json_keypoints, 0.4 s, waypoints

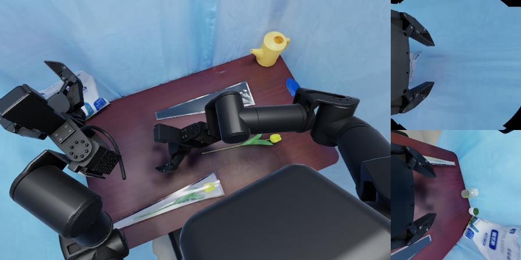R 328 132 108, 12 72 -68, 96 -26 -10, 108. L 487 293 470, 89 45 -5, 45 -89 0, 108. Camera 155 40 836, 26 -10 -96, -36 -93 0
{"right": {"points": [313.9, 45.6, 189.4, 266.6, 148.7, 114.3, 389.6, 116.0, 101.1]}, "left": {"points": [380.3, 239.4, 476.6, 516.1, 236.3, 470.1, 458.5, 350.5, 470.3]}}

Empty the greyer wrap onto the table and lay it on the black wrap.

{"right": {"points": [169.3, 37.2, 183.4, 106.3, 103.3, 82.7, 233.8, 96.5, 79.6]}, "left": {"points": [380.3, 239.3, 476.6, 516.2, 236.4, 470.1, 458.3, 350.6, 470.3]}}
